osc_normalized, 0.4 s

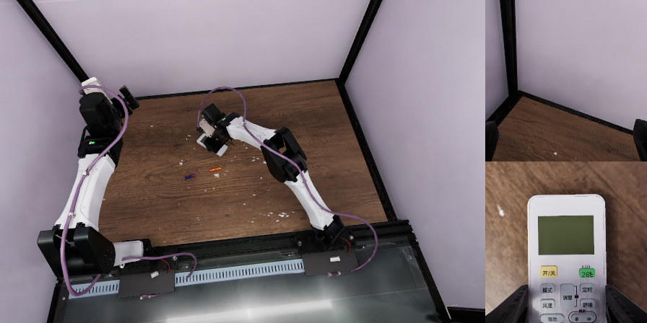R 438 59 23, 27 33 -90, 77 -64 -1, 53. L 443 334 341, 95 22 -23, 26 -94 20, 96. Camera -145 -25 921, 48 -3 -88, -11 -99 -2

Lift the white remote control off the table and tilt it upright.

[-0.008, -0.010, 0.289, 0.002, -0.009, 0.028, 0.74, 0.000, 0.000, 0.000, 0.000, 0.000, 0.000, -0.98]
